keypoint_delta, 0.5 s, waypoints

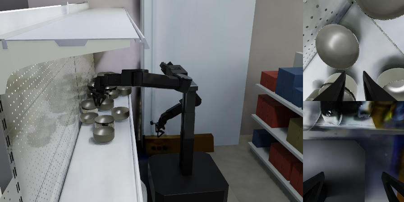R 55 1157 2297, -34 94 -4, -13 -1 99, 99. L -367 677 1787, -20 97 -11, 63 21 75, 29. Base. Camera 795, 0 34 94, 100 0 0

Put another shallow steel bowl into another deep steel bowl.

R500500500499500500499499500 L484508511503501504498500497
